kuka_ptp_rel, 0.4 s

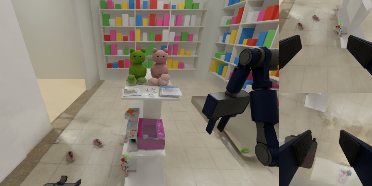R joints -24 83 89 -83 10 142 -13, 556 -316 39, 13 3 -99, 26 -97 1, 48. L joints -78 -88 105 -102 18 44 -22, 579 379 -350, 75 -1 -66, -1 -100 0, 86. Torso joints 461. Base. Camera 107 2 404, 91 0 -41, 0 -100 0

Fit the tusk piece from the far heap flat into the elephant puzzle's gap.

R: PTP_REL {A1 17.91, A2 3.27, A3 -2.32, A4 24.73, A5 -3.85, A6 -0.17, A7 -3.82}
R: GRIP(42.9)
